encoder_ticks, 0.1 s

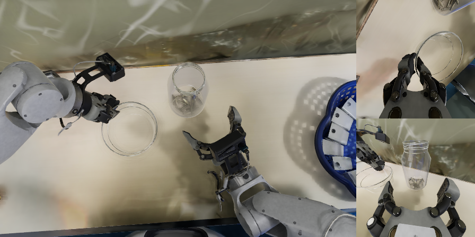R joints -41 -38 -5 -113 -28 39 -31, 421 -61 96, 87 50 1, 50 -87 0, 120. L joints 30 -42 -30 -93 10 -8 -68, 443 167 53, 11 -42 -90, -69 -69 24, 2. Camera 233 3 797, 25 0 -97, 1 -100 0
1583,1614,1996,760,1726,2496,1695,120,2387,1576,1707,989,2159,1954,1270,2

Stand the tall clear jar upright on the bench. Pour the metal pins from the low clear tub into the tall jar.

1583,1614,1996,760,1726,2496,1695,121,2386,1575,1707,991,2155,1954,1267,40
